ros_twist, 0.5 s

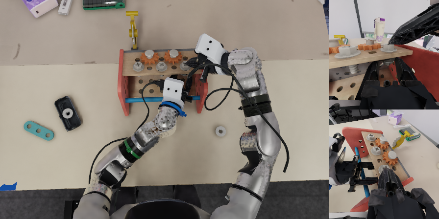R 416 -87 172, 29 74 -60, 93 -36 0, 0. L 404 -75 132, 93 -34 -14, -32 -94 12, 32. Camera 103 -6 847, 26 -1 -97, -2 -100 1

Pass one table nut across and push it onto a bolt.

right_twist: {linear: {x: -0.013, y: -0.013, z: 0.053}, angular: {x: -0.03, y: 0.00, z: 0.04}}
right_gripper: {position: 0.046}
left_twist: {linear: {x: 0.000, y: -0.002, z: 0.000}, angular: {x: 0.00, y: 0.00, z: 0.00}}
left_gripper: {position: 0.044}
